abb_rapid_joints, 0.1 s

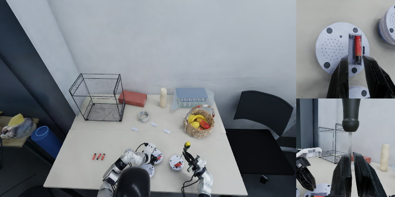R joints -5 -45 -10 11 69 -21 65, 282 -230 190, 65 65 39, 70 -72 2, 4. L joints -64 18 -30 6 -95 70 45, 303 -71 67, 35 -55 -76, -63 -74 25, 17. Camera -83 -61 1000, 69 4 -72, 3 -100 -3
T_ROB_R: MoveAbsJ [-5.1,-44.8,-10.1,11.4,68.9,-21.1,64.9], vmax, fine, tool0;
T_ROB_R: g_MoveTo 4.5;
T_ROB_L: MoveAbsJ [-64.1,17.7,-29.9,5.9,-94.7,70.4,45.1], vmax, fine, tool0;
T_ROB_L: g_MoveTo 17.3;

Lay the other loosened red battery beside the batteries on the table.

T_ROB_R: g_MoveTo 0.0;
T_ROB_L: MoveAbsJ [-64.6,16.7,-30.5,5.9,-94.7,70.6,45.0], vmax, fine, tool0;
T_ROB_L: g_MoveTo 16.7;
